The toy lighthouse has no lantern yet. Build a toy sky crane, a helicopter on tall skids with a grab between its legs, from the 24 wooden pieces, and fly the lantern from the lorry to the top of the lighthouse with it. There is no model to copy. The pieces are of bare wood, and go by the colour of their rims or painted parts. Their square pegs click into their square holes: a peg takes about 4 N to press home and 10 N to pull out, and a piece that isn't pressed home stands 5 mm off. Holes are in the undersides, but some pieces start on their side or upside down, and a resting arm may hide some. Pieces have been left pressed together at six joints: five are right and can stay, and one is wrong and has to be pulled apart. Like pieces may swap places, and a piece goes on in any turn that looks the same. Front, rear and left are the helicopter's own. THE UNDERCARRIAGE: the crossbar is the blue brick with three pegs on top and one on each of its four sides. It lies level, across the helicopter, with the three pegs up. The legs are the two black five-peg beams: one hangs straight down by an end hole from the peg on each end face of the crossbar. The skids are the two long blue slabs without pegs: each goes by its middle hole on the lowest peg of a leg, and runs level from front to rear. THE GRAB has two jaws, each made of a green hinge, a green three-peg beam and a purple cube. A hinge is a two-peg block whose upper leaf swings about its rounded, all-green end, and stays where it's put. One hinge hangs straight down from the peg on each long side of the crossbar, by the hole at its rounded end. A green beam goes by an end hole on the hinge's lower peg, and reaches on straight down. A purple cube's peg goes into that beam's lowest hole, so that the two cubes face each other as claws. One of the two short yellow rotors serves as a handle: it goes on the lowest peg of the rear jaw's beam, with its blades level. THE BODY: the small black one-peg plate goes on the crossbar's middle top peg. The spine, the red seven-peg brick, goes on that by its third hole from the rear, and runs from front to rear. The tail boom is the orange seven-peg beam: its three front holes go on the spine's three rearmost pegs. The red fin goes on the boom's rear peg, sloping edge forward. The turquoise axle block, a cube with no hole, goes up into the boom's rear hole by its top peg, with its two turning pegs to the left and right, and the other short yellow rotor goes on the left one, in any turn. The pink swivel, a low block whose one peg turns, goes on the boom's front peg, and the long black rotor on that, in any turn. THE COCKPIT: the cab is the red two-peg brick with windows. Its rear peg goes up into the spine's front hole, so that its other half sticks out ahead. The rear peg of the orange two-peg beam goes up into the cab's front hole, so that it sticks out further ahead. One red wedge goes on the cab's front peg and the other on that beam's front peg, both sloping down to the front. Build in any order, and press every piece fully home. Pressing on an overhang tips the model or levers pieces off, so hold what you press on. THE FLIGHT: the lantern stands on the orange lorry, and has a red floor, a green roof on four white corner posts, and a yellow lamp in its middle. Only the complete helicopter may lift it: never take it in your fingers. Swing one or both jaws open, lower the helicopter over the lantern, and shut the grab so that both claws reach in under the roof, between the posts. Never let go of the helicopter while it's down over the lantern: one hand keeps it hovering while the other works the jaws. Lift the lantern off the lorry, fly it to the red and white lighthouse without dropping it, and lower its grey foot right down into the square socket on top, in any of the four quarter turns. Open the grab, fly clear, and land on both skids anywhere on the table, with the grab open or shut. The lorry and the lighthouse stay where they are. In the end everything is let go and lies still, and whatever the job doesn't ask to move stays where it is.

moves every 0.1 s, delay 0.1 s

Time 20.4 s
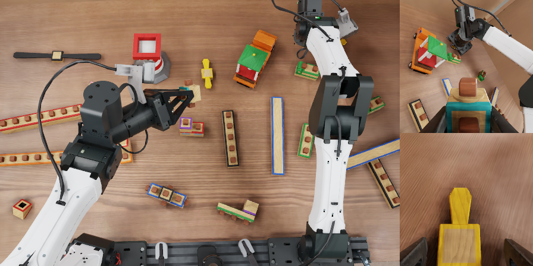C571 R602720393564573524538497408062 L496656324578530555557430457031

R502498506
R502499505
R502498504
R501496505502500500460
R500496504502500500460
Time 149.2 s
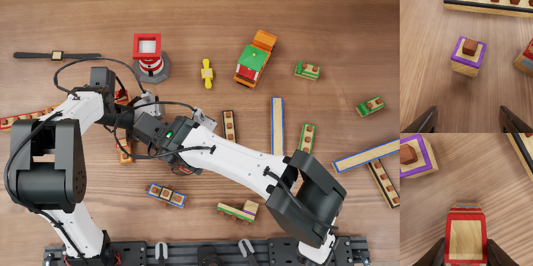C571 R496708306511598518587499451031 L479711324575565505512494401049

R510529480490501494490
R510528481490501494490
R511527482490500494490
R510527481490500494490
R510527481490500494490
R506516489495500496490
R503505497500500498490
R502499499502500499490
R500494501503500500490
R500494501
R500494501
R501494501
R501494501
R501494502
R500494502
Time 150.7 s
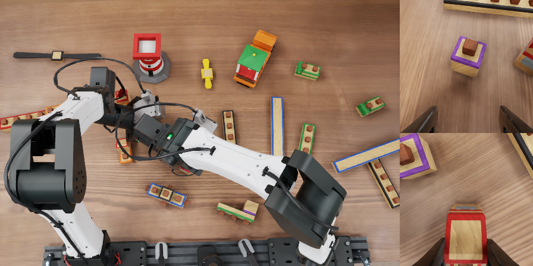C571 R497709306511598519587500450031 L479711324575565505512494401049

R499494501
R498494500
R498495499
R498497499
hold
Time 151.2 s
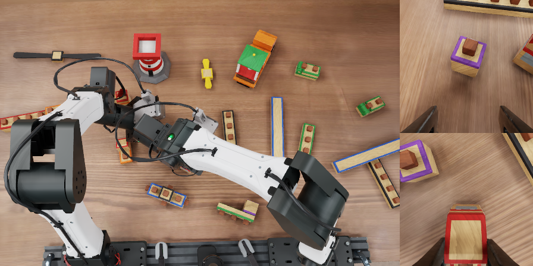C571 R497708307511597521587501450031 L479711324575565505512494401049

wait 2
R500502500
R500505500
R500506500
R501508500
R500507500
R501506499
R500504500
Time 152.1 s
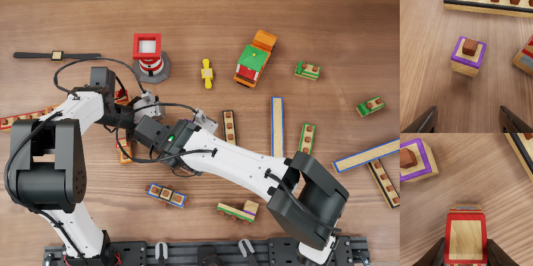C571 R497709307511597522587502451031 L479711324575565505512494401049

R500504500
R500504500
R500504500
R500504500
R501504499
R501504499
R501503499
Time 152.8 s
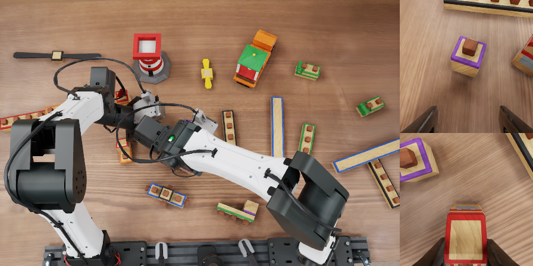C571 R497709307510597522587502451031 L479711324575565505512494401049

R500502500
R500502500
R500502500
R500502500
R500502500
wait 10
R500502500500500500520
R500502499500500500520
R500501499500500500516
R501498500
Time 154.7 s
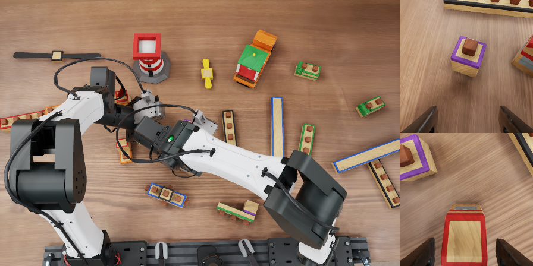C571 R497710306511597521587501451049 L479711324575565505512494401049

R501496500
R501496500
R500486498 L489488505499494502500
R498476495 L478475511497488505500
R495464494 L462463517497480509500
R488453495503500504500 L450452523500474512500
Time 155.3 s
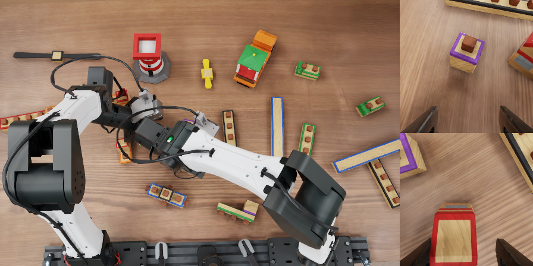C571 R499710304515597518587496451049 L476709324574567505518488402049

R484458497504500506500 L439454520499467514500
R484468498504500506500 L433461515496463515500
R487492497503501504500 L429468508493459515500
R489509498502501502500 L427470505493457514500
R492509499 L427469499495456513500
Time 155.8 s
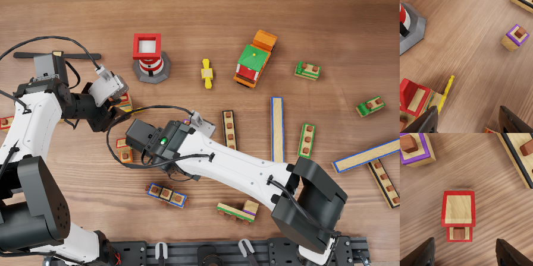C571 R495703302513597520587498452049 L454694330555578530559489420049

R499509497 L427467494496455512500
R501506497 L429466488496455511500
R500504498 L430466483497454510500
R499504499 L432465479499454509500
R499504499 L433464474500453508500
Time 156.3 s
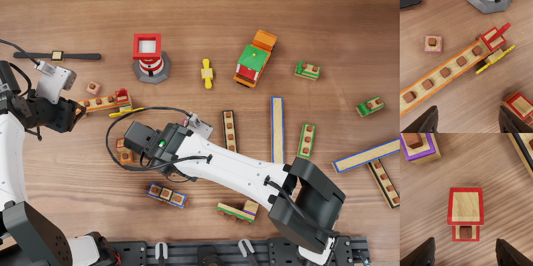C571 R494704302512597520587499451049 L429682326523585547593494464049

R500503499 L436463469501453508500
L439462465502453508500
L443462460504453508500
L445461457505453508500
L450462453506454507500
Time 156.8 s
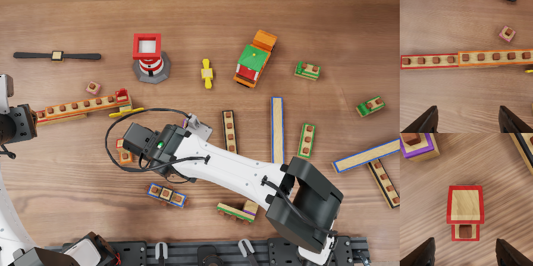C571 R494705302513597520587499451049 L407670315488585551598500521049

L454463451507454507500
R500500500500500500512 L461466452507458507500
R500500500500500500512 L467468454507462507500
R500500500500500500506 L477477467505473506500
L485484480502483505500
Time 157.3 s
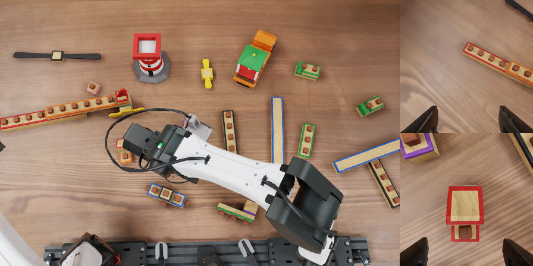C571 R494705302513597520587499451060 L393659300460580545575501566049

L491490488501491504500
L493491491500494504500
L493492492500495504500
L494492492500495504500
L495493493500496504500
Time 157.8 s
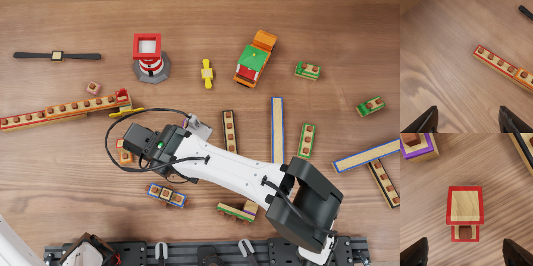C571 R494705302513597520587499451060 L391658298456579542570501572049

L497493495501498503500
L498496498
L499498500
hold
hold
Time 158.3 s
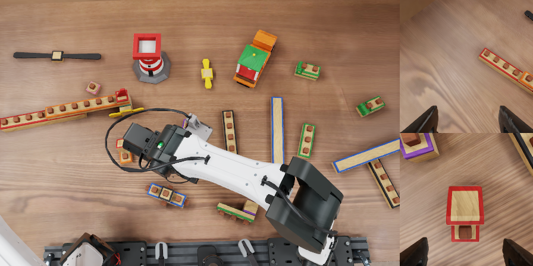C571 R494705302513597520587499451060 L391656296452578541567503574049

R502510504
R504520508
R507525508
R509525507
R508521508
R507517507
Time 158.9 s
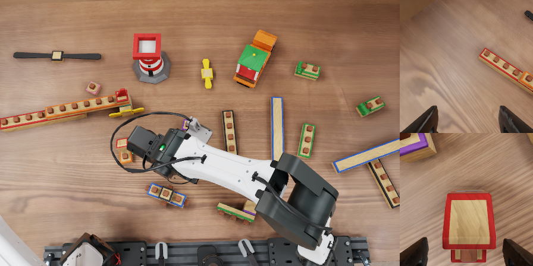C571 R494713303512597521587500451060 L390656296452578541567503574049

R506514507
R506512506
R505508505
R505505504
R504502504
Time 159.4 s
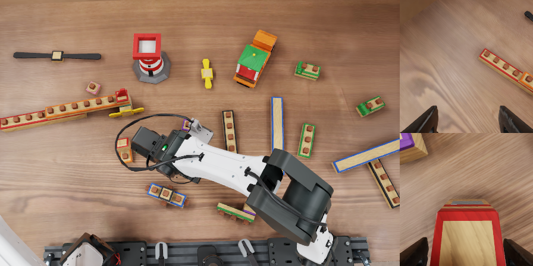C571 R495718304512597520587499451060 L390656296452578541567503574049

R504501504
R504501504
R504501504
R502501503
R501501502
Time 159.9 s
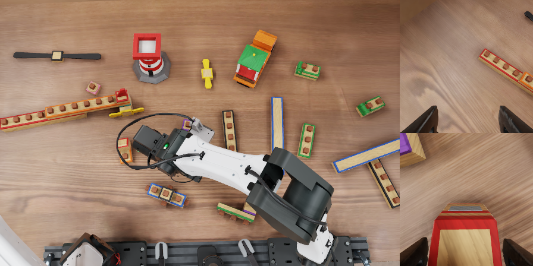C571 R496719305513597520587499451060 L390656296452578541567503574049

R500500501499499500460
R500500501500500501460
R499499500500500501461
R499499499500500501470
R499499499499500501470
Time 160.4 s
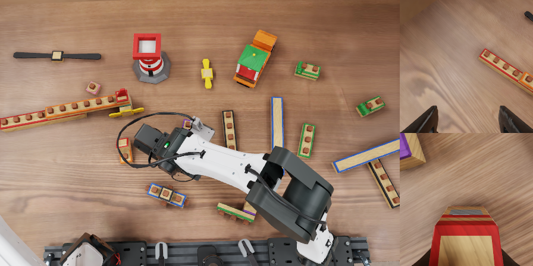C571 R496719306513597520587499451031 L390656296452578541567503574049

R500499499499500500470
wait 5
R498499500
hold
R498499500
R498499500
R498499500
R498499500
R498499500
hold
hold
hold
hold
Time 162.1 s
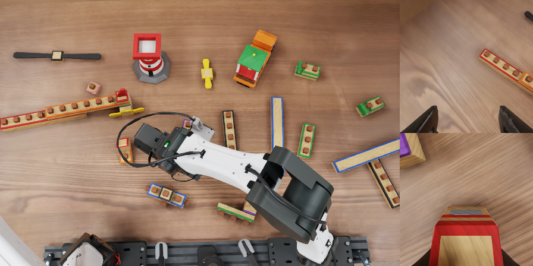C571 R496719305512597519587498451031 L390656296452578541567503574049

hold
hold
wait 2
R498490500501499500490 L505511507495509498500
R496480498500498500490 L509522514490518496500
R483472501500493501490 L516534521486528493500
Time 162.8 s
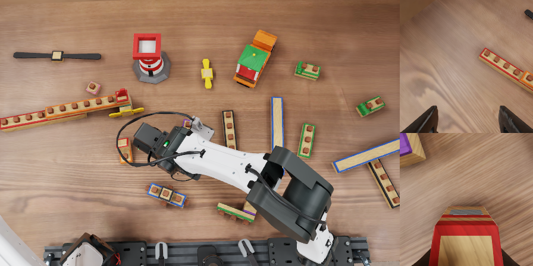C571 R496718305513597518587497451031 L390658297454579540570504572049

R469467505501488502490 L523539523484536491500
R447471505502478503490 L529540524485542490500
R434480502501470501490 L532539524488545490500
R428488495500463499490 L536540523491547489500
R426490491501460499490 L539543522493548487500
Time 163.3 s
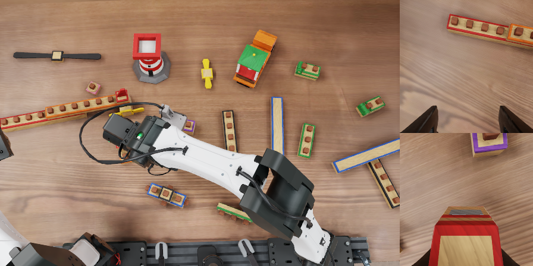C571 R478706307507597522596500471031 L397675303482592535593505535049

R434495487501462499490 L543551517495548485500
R442501485502464499490 L547557513497548483500
R463512488501474498490 L553561505500547481500
R480520491500482498490 L557562501502546480500
R493516495500490498490 L556553496505541480500
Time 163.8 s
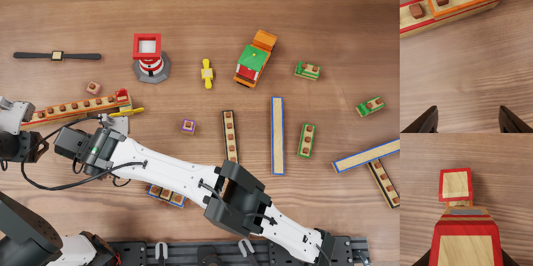C571 R454707302498597524599499513031 L410697307519595526597486479049

R496508497500494500490 L553544494507537480500
R500506496499497499490 L539525495507525485500
R501507495 L526511498506515490500
R501507495 L517502500504507494500
R501507496 L515502499502504495500
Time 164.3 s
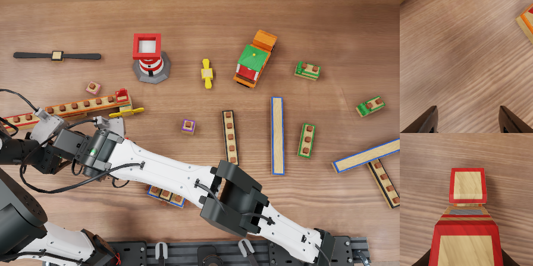C571 R452708302496597524598500518031 L420709305541589520581474447049

R502506496 L514503498501503495500
R501504496 L514503498500502495500
R500502497 L511502498500501496500
L507501498
L504501499
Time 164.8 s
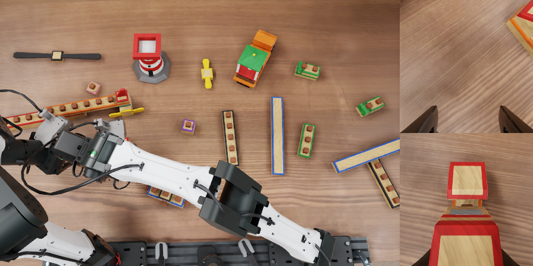C571 R453709301497597523598499519031 L423710305545587520579473445049

hold
hold
hold
hold
R502503503
R503506505
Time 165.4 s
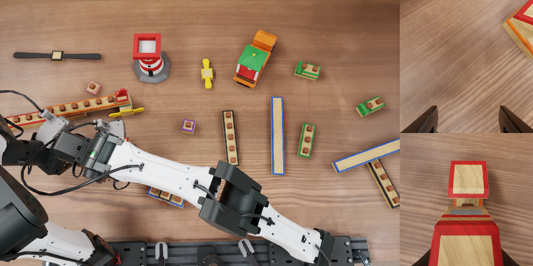C571 R452710301497597523598499519031 L424710305546587520578472444049

R504506507
R502503509
R501501508
R501501508
R501502508
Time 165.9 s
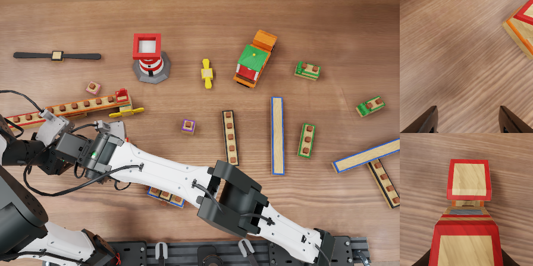C571 R453712301497597523598498521031 L424710305546587520578472444049

R501502507
R501503506
R502504506
R502504506
R503504505
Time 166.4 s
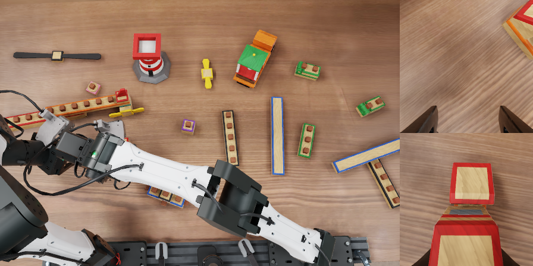C571 R452712301496597524598499521031 L424710305546587520578472444049

R503503505
R503503505
R503503505
R503502505
R502502504
R502502504
R502499503
R501497501
R502497503
R502496505
R502496505
R501496505
R501496504
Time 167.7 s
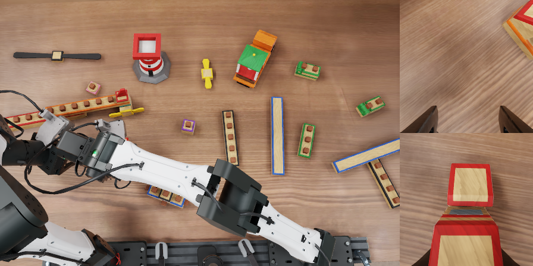C571 R452712302496597523598499521031 L424710305546587520578472445049

R501496504
R500496503
R499495500
R498494500
R497494501
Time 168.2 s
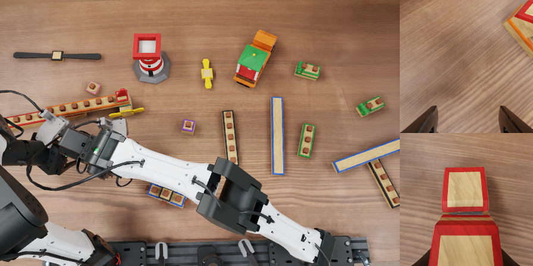C571 R453713303497597523598498519031 L424710305546587520578472445049

R497494501
R497495501
R499497500
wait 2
R499500498501499500490
R499502497
R501503498
R502504498
R502505498
R502505497
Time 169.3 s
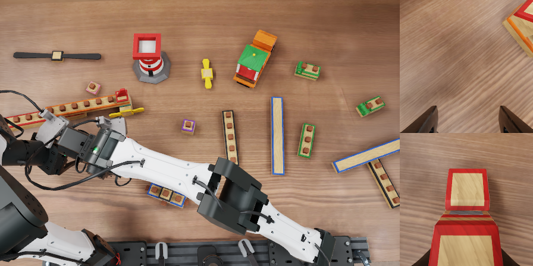C571 R452712303496597524598499520031 L424710305546587520578472445049

R503505497
R503505497
R503505497
R503505497
R503503497
R501501497
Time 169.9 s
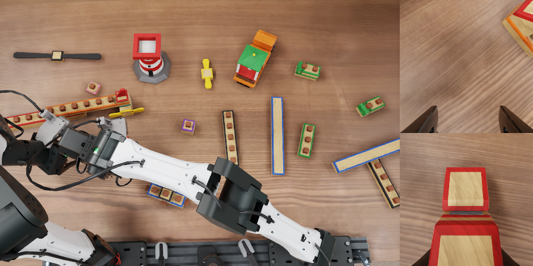C571 R453713303497597524598498519031 L424710305546587520578472445049

R500498498
R499497499
R499497498
R499497498
R499497499
R499497499
R499497499
R499497498
R499497499
R500497499
R499497499
R499497499
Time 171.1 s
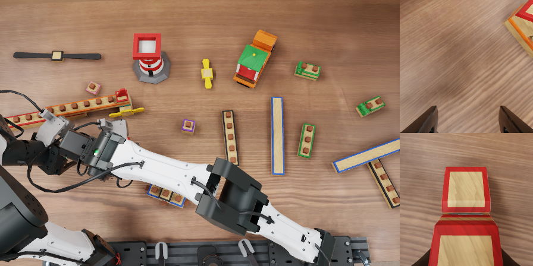C571 R453714303497597524598498520031 L424710305546587520578472445049

R499497500
R499497500
R500498501
R500498501
R500498501
hold
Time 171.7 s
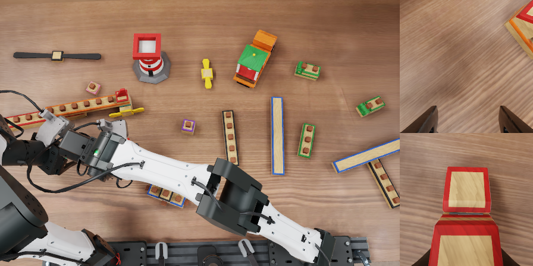C571 R453713302497597523598498520031 L424710305546587520578472445049

hold
hold
R504514497498500498490
R507529493495501496490
R514544486491501492490
R520558480487500488490
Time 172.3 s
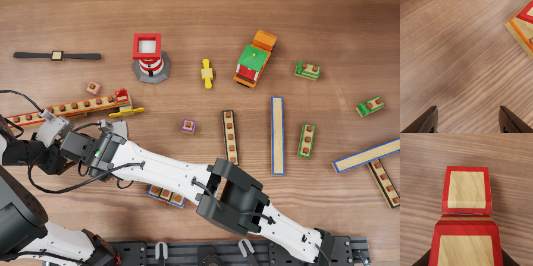C571 R453714302496597523598499520031 L424710305546587520578472445049

R520554480488500488490
R519552482488500488490
R519552482488500488490
R518552482488500488490
R510532490493501493490
R502513498498501498490
R500504501500501499490
R498496503501501500490
R498496502
R497496503
R497496503
R497496503
R497496503
R497497503
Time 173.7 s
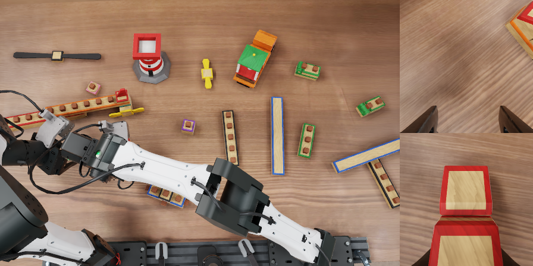C571 R454715302497597523598499520031 L424710305546587520578472445049

R497498503
R498500502
R500502502
R500503501
R501505501
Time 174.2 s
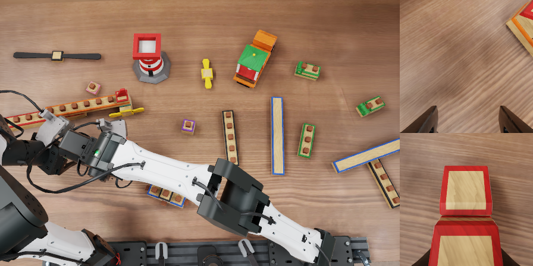C571 R452713302495597524598500520031 L424710305546587520578472445049

R501505501
R501505501
R501505500
R501505500
R501505500
R501505500
R501505500
R501504500
R501502500
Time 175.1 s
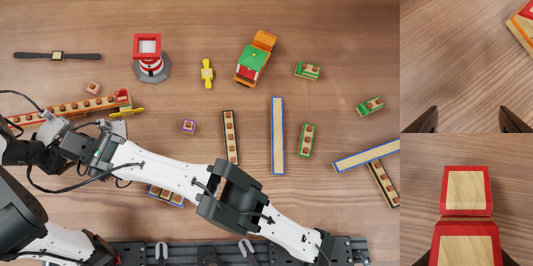C571 R452714303496597524598500519031 L424710305546587520578472445049

hold
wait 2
R502491502
R504482503500502500490
R512475504500508501490
R520472505500514502490
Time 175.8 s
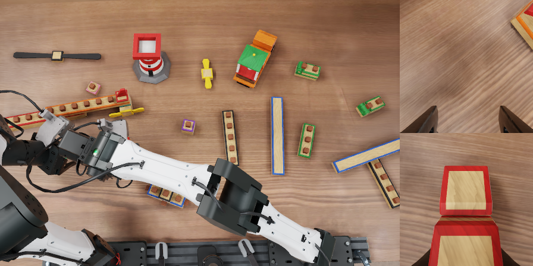C571 R454712302499597523598497519031 L424710305546587520578472445049

R541475503500524503490
R558475503502533504490
R570478500503538505490
R572483497504541506490
R566495493504537505490
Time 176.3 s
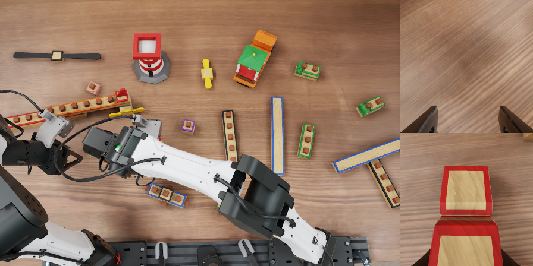C571 R474709302509597521599494487031 L424710305546587520578472445049

R558503492504533504490
R539511494503523503490
R526514497503515502490
R513510500503509503490
R509504500502505502490
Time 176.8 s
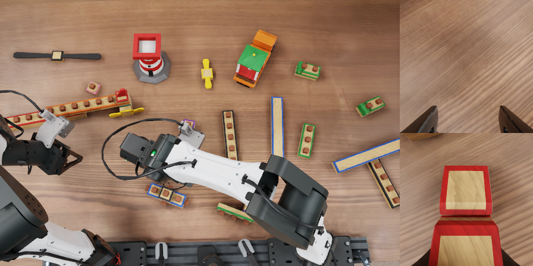C571 R492715300514597520590496456031 L424710305546587520578472445049

R507501501502503502490
R507502501
R507503501
R507505501
R507504501
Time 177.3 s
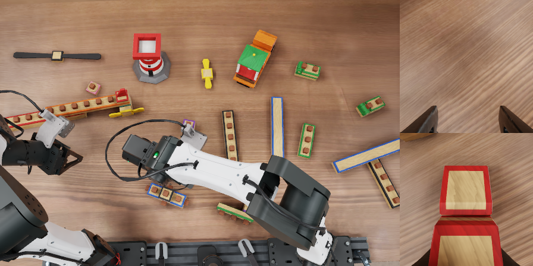C571 R492715300513597520589498454031 L424710305546587520578472445049

R507505501
R507504501
R507505501
R507505501
R507504500
R507504500
R507504501
R507504501501502500519
R507504501501502500519
R507504500500501500516
R508502499
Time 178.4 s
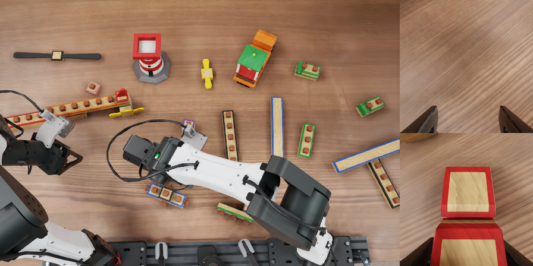C571 R492716300513597521589499454048 L424710305546587520578472445049

R503499500
R500497500
R494484496 L495500502493493502512
R488472493500497501500 L490500504486485504512
R485460492500498502500 L482499509480476507506
